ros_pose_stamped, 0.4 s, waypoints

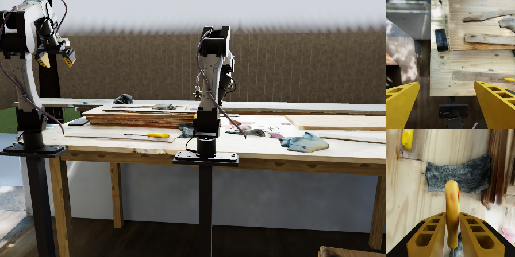R 352 -279 84, -4 40 -91, 99 11 0, 20. L 278 354 305, 47 -1 -88, 2 -100 2, 94. Camera -956 -406 326, 96 14 -22, 14 -99 0
right_pose: {position: {x: 0.3517, y: -0.2793, z: 0.0841}, orientation: {x: -0.653, y: -0.729, z: -0.139, w: 0.153}}
right_gripper: {position: 0.0198}
left_pose: {position: {x: 0.2775, y: 0.3544, z: 0.3047}, orientation: {x: 0.971, y: 0.012, z: 0.240, w: 0.009}}
left_gripper: {position: 0.0940}

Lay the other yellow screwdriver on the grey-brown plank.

right_pose: {position: {x: 0.3205, y: -0.1133, z: 0.0812}, orientation: {x: -0.683, y: -0.701, z: -0.137, w: 0.153}}
right_gripper: {position: 0.0000}
left_pose: {position: {x: 0.2776, y: 0.3544, z: 0.3049}, orientation: {x: 0.970, y: 0.012, z: 0.241, w: 0.009}}
